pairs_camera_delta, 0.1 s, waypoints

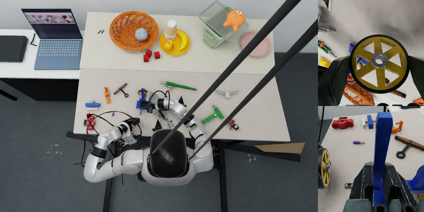R -95 -12 1019, -93 1 36, 13 -92 36, 10. L -133 81 1019, 36 -25 90, -83 35 43, 68. Camera 1046, 1 -31 -95

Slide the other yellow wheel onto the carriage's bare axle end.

R: position x=+2 y=-3 z=+0 rotation rx=+0.2 ry=+1.0 rz=+0.8 grip=-10 | L: position x=+34 y=-17 z=+15 rotation rx=+10.5 ry=-7.0 rz=+18.1 grip=-40
